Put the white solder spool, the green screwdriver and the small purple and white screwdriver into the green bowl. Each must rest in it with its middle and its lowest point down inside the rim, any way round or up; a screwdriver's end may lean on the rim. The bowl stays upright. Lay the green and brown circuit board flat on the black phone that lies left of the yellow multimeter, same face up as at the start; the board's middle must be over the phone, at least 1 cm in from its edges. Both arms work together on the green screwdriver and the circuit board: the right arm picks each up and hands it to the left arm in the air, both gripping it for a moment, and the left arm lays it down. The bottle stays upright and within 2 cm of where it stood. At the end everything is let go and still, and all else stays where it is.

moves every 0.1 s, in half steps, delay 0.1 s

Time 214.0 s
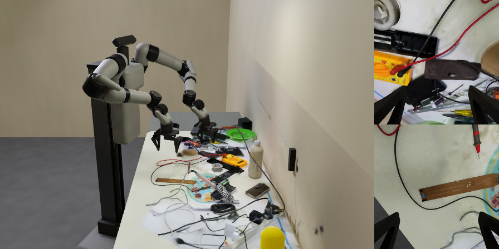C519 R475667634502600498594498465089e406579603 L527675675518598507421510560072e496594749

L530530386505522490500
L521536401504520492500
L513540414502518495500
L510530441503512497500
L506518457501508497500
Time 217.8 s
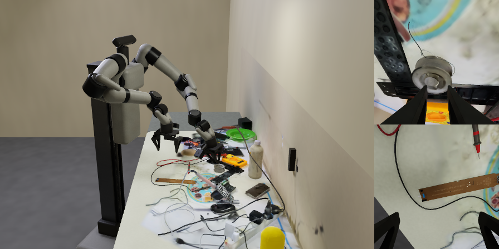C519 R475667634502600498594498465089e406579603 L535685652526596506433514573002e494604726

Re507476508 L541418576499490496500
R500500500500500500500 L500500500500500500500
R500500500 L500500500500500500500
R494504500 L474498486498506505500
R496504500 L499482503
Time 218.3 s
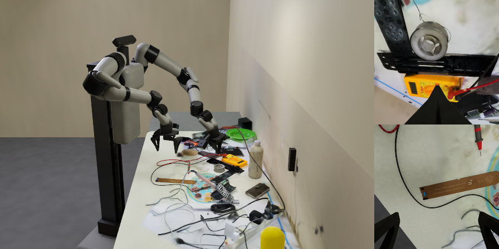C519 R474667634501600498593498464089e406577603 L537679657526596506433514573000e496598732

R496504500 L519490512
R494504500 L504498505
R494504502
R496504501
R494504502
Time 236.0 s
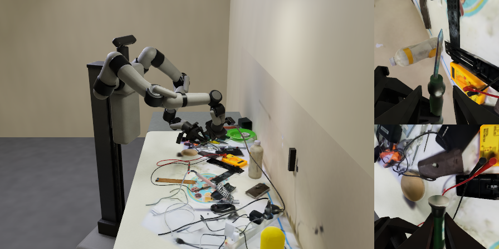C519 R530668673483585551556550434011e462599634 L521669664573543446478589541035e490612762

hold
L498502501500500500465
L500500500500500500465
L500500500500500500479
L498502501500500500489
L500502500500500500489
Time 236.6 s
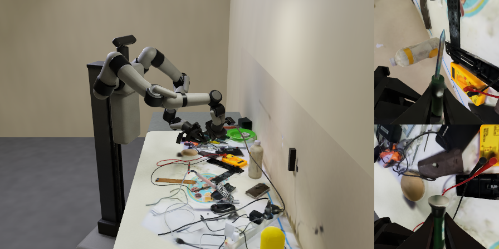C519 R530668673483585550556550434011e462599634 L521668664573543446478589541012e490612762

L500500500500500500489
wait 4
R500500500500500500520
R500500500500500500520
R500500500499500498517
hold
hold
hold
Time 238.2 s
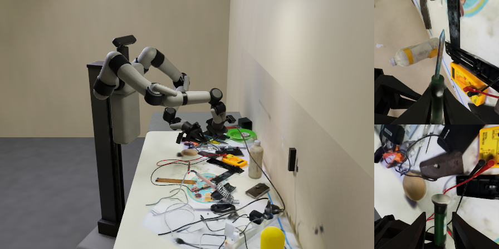C519 R531664671484585551556550434029e462597634 L521669664572543446478589541012e490612763

R502492401484520502518 L527502543503492509490
R487504396482522503518 L541504566505488513490
R462516392480524503511 L561506595507484519490
R447520398480524503500 L572506612508480522490
R434526403482526504500 L580504624509478524490
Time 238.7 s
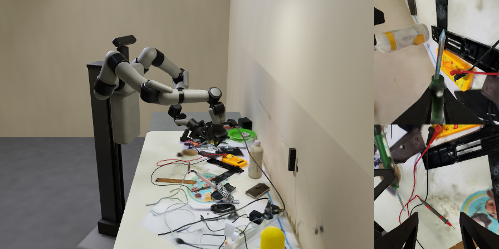C519 R528664647491592538543538418047e456593625 L531671680569556455460582541012e487605773

R430532398482526503500 L578508623510478526490
R429532401482526503500e436514443 L576506623510478526490
R428532403482526504500e440512452 L575504621509480524490
R438528414482524504500 L576506625509478524490
R444530431482522504500 L576506625509478524490
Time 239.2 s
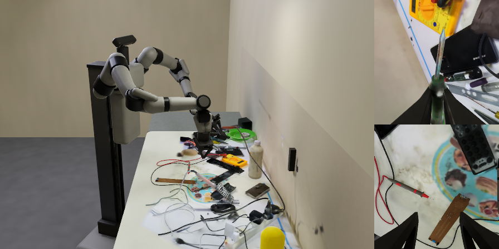C519 R514669626497597526525526407047e443598613 L547673706561573469437568537012e483594785

R455534465486520503500 L575506621509478524490
R466534483488520502500 L575508621509480524490
R475534490488520502500 L572516618509480524490
R478534498490518502500 L568524615508478527490
R477538502491518503500e501426497 L559530595506480523490
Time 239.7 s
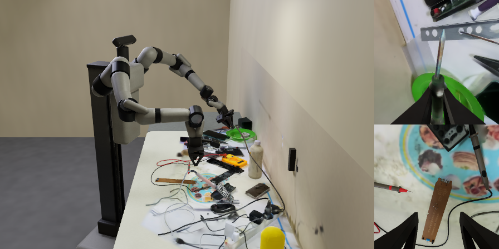C519 R506676620500599514508514401047e436605610 L566677737546588486417548528012e481589787

R480534497488520502500e518382508 L547536574506486521490
R498504473482522496500 L529534545502492516490
R511494477482520492500 L520524531502494510490
R505504492487516494500 L511508513
R504510505490512497500 L506500500
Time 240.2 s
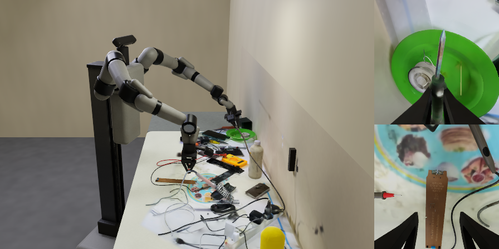C519 R499685620499600505490505401047e440587613 L575683753533594493408534519012e485594784

R504506499492510496500
R509498497492506496500
R509496497 L503498501
R505498496 L502498499
R502498495
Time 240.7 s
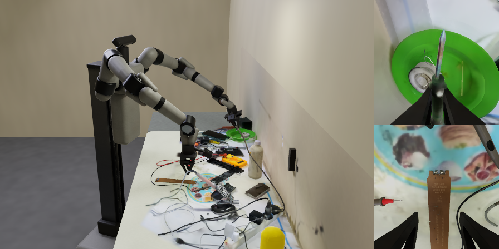C519 R499687621500600501485501401047e443582618 L575683752534594493408534520012e485594784

R502498495
R502500495
R502500495
R500500496
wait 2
L497516499
L492530496
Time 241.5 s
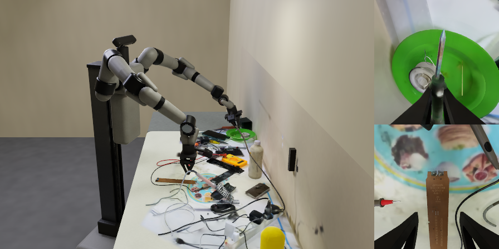C519 R499687620500600501485501401047e443582618 L576683752534594493408534520012e485595783

L490542497
L493546498
L496540501
L499530498
L502518499
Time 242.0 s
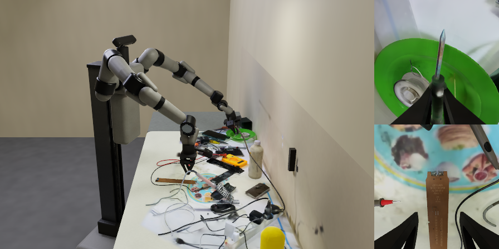C519 R499687620500600500485500401047e443582618 L574693752533594494408534520012e486599782

L502512499
L500508500
hold
hold
hold
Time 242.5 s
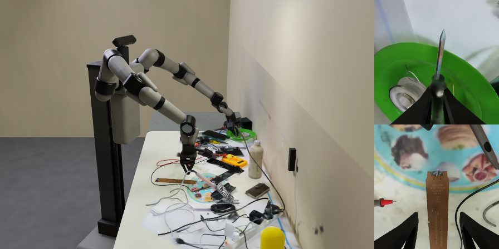C519 R499687620500600500485500401047e443582618 L574694751533594494408534520012e486601781

hold
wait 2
L500500500502500499515
L501500502502500499515
L500498500502500499513
hold
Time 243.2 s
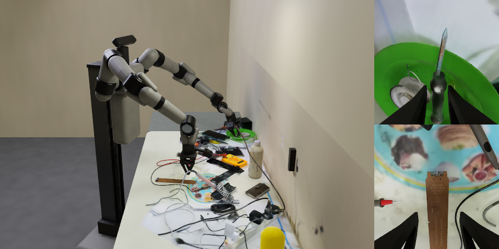C519 R499687620500600500485500401047e443582618 L574694751534594494408534520025e486601781

hold
hold
hold
L494482500
L487466499501502502500
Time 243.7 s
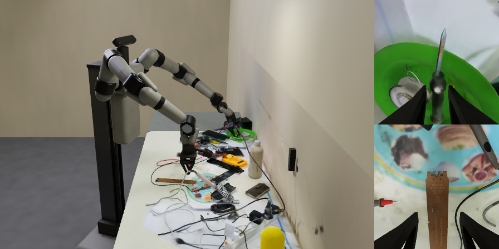C519 R499687620500600500485500401047e443582618 L574694751534594494408534521025e486600781

L478450487503514503500
L473444484508524505500
L462456456512542510500
L459466436514556514500
L454486423514562516500
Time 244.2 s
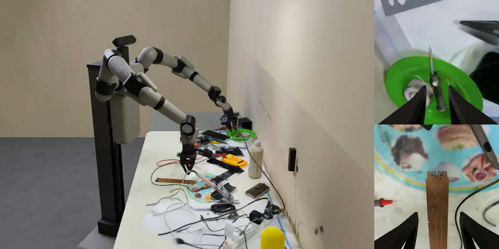C519 R499687620500600500485500401047e443582618 L567684745527596494414527543025e485592784

L451500414516566515500
L446512407517568517500
L446518407518568519500
L456514421516558515500
L461512429513552512500
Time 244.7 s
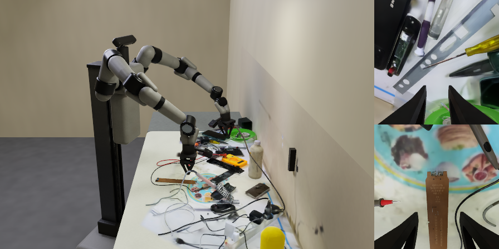C519 R499687620500600500485500401047e443582618 L555685724510599497450507586025e489593777

L471510451510536509500
L480506469507524508500
L491502486504512505500
hold
L500500504
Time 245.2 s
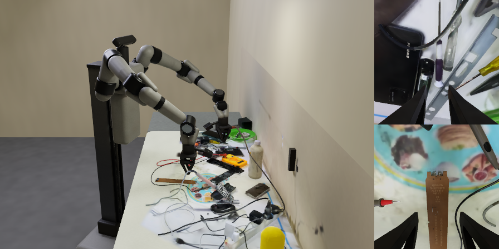C519 R499687620500600500485500401047e443582618 L549687714504600501472500596025e492596770

L500500506
L500500504
hold
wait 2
L507506502500500500490
L512514504500498500490
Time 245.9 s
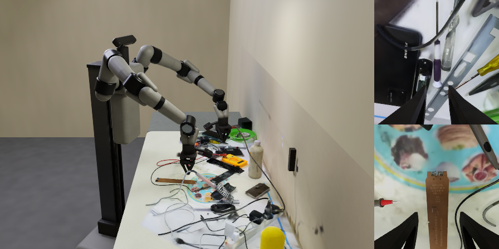C519 R499687620500600500485500401047e443582618 L549687715503600502472499596023e492596770

L517524506499498498495
L513534501
L507534497
L500530494
L497522491
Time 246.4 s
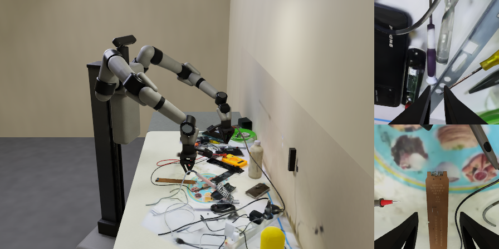C519 R499687620500600500485500401047e443582618 L553693717505600504471498596015e493599767

L497518493
L498510494
L498504494
L495502493
L497502493
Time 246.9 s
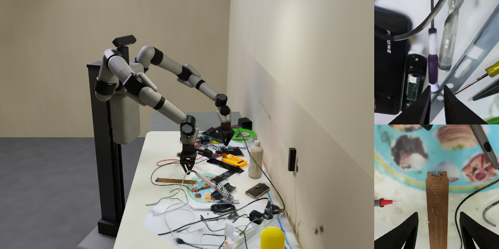C519 R499687620500600500485500401047e443582618 L553695717505600503471498596015e493601766

L498502494
L496502495
L496502495
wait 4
L501510497
L502520495
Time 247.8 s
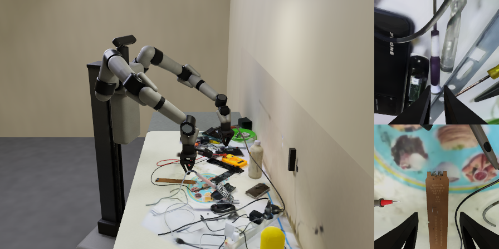C519 R499687620500600500485500401047e443582618 L553695716505600502471499596015e494601766

L500524496
L499518498
L502510499
L503508501
L500508500
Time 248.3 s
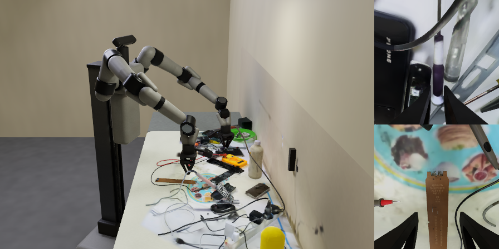C519 R499687620500600500485500401047e443582618 L554699716505600502471499596015e494604764

L496508501
L496508501
L498506501
L496506501
L496506501
L496506501
L496506501
L496506501
L496504501
L496504501
L496506501
L496506501
L496504501
L496504501
L496506501501500502486
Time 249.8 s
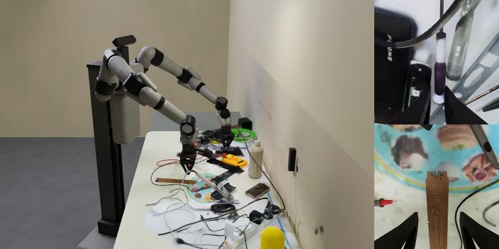C519 R499687620500600500485500401047e443582618 L554699715505600502471500596015e494604764

L496506501501500502486
L496506506501500502495
L496506506501500502495
L496504506503500501495
L496504506
L496504506
L497504503
L496504501
L497504503
L498504505
L498504505
L496504506
L498504505
L498504505
L497504503
L498504505
L496504506
L496498506503500497495
L497492503504500492495
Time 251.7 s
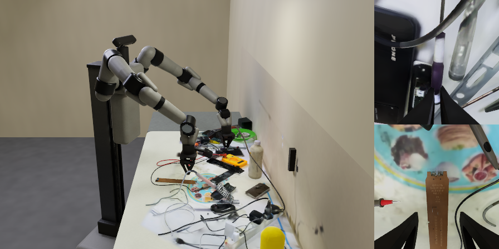C519 R499687620500600500485500401047e443582618 L554699715505600501471500596006e494604764

L497484503506498487495
L503474501506498483496
L511466502506500481496
L527458503503500480496
L546456509502498482496
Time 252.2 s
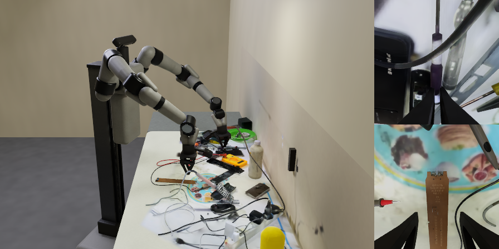C519 R499687620500600500485500401047e443582618 L551698715514599507472498596006e492601768

L557456509501496485496
L560454518494490489496
L565446525487484494496
L557438543480472497496
L548434561475462496496
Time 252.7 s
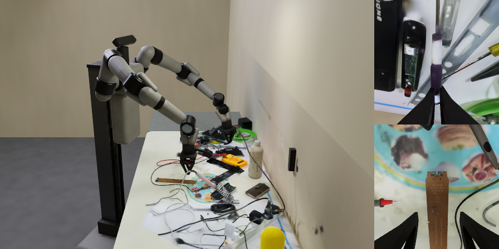C519 R499687620500600500485500401047e443582618 L561690722518598504462503592006e491597772

L540442579471454496496
L540448585467448497496
L535470594467446497496
L532486597467446497496
L531498600468446499496
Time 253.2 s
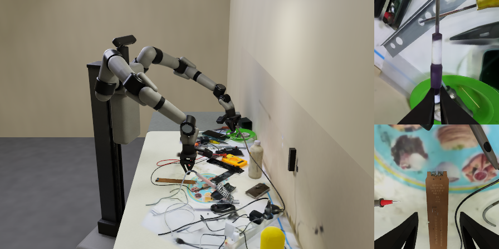C519 R499687620500600500485500401047e443582618 L567684740519597487431523568006e487593781

L534498603468446499496
L533496588471452498496
L528496575476458498496
L522492547480472497496
L521486527485482495496
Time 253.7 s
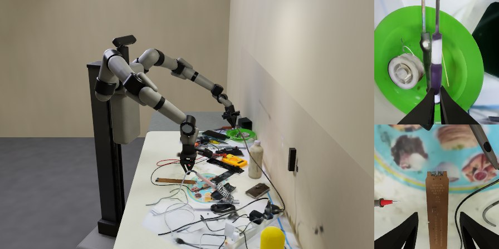C519 R499687620500600500485500401047e443582618 L571687764525593475409532528006e483596787

L517482506492492495496
L518478497496496495496
L519476495496498495496
L519476495496498495496
L518478496498498494496
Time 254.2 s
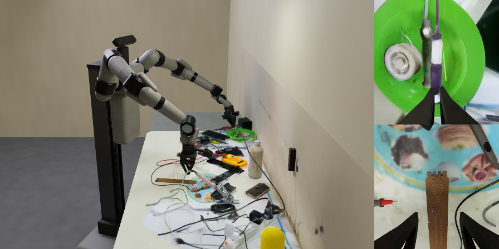C519 R499687620500600500485500401047e443582618 L572688767527592472408533521006e483597787

L514478493
L512484493
L513486500
L505494502
L503498501
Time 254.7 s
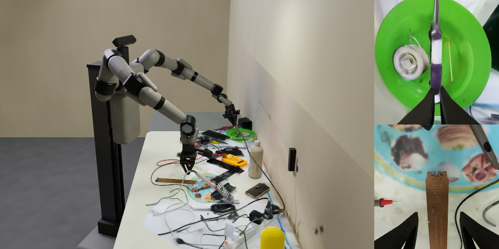C519 R499687620500600500485500401047e443582618 L573686765528592471408534521006e483596787

hold
hold
hold
R503518501 L501512502502500499496
R505536502 L499524503506498498496
R507544506 L497538503506498500496
